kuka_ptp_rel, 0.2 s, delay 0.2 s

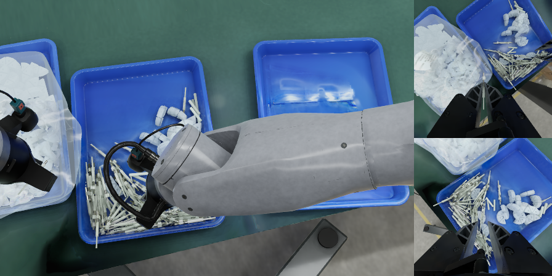R joints -19 -73 -23 -96 103 36 -35, 332 87 71, 19 28 -94, 83 -55 0, 18. L joints 7 -17 21 -111 -94 53 15, 348 269 134, 14 -9 -99, -52 -86 0, 3. Camera 105 15 887, 36 -2 -93, -5 -100 0

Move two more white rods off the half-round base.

R: PTP_REL {A1 -0.25, A2 -0.18, A3 -0.16, A4 0.33, A5 -0.27, A6 -0.16, A7 0.14}
R: GRIP(18.5)
L: GRIP(0.0)
